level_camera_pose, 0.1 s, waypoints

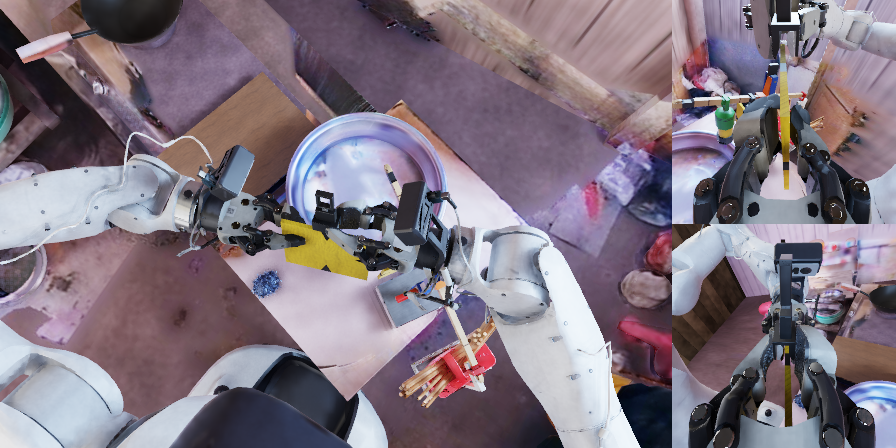R -2 690 160, -97 1 26, 25 25 94, 20. L -51 753 159, 96 -5 -26, -26 -26 -93, 6. Camera 1176, 0 97 23, 100 0 0
R499673290403501526525525594020 L487688290596495474474474407006

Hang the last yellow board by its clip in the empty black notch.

R500674290403498526525525594000 L487688290596495474474474407000
